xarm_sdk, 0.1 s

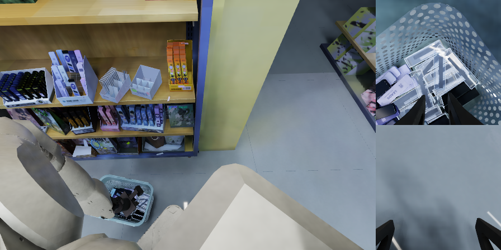R 473 -328 52, 77 -6 -63, 3 -99 13, 89. L 62 409 125, 37 -6 -93, -15 -99 0, 24. Base. Head 40 58. Camera 106 86 1156, 41 35 -84, 65 -76 0
right.set_servo_cartesian([473.3, -327.5, 51.9, 168.4, -49.9, 10.9])
right.set_gripper_position(841)
left.set_servo_cartesian([62.2, 409.1, 124.6, 179.9, -22.2, -8.3])
left.set_gripper_position(229)
base.move(0.0, 0.0, 0.0)
head.move(40.3, 58.2)

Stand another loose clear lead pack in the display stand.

right.set_servo_cartesian([473.2, -327.5, 52.0, 168.4, -49.9, 10.8])
right.set_gripper_position(840)
left.set_servo_cartesian([63.3, 413.6, 121.3, 180.1, -22.2, -7.9])
left.set_gripper_position(294)
